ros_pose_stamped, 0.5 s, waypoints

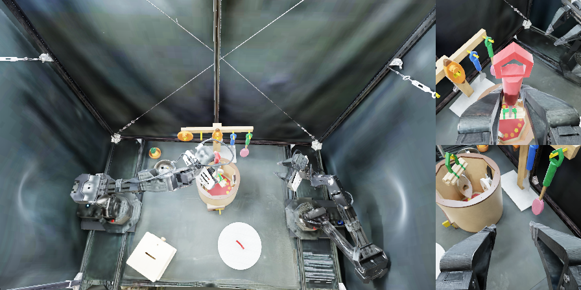R 156 -272 312, 40 76 -52, 89 -46 1, 38. L 123 -11 446, 55 -65 -53, -76 -65 0, 17. Camera -204 -17 1252, 44 0 -90, 3 -100 1
right_pose: {position: {x: 0.1558, y: -0.2716, z: 0.3121}, orientation: {x: -0.744, y: -0.452, z: -0.423, w: 0.252}}
right_gripper: {position: 0.0385}
left_pose: {position: {x: 0.1230, y: -0.0111, z: 0.4455}, orientation: {x: 0.794, y: -0.366, z: 0.441, w: 0.203}}
left_gripper: {position: 0.0167}

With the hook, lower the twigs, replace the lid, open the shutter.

right_pose: {position: {x: 0.1556, y: -0.2671, z: 0.3090}, orientation: {x: -0.747, y: -0.448, z: -0.415, w: 0.264}}
right_gripper: {position: 0.0384}
left_pose: {position: {x: 0.1252, y: -0.0045, z: 0.3925}, orientation: {x: 0.792, y: -0.357, z: 0.448, w: 0.209}}
left_gripper: {position: 0.0000}
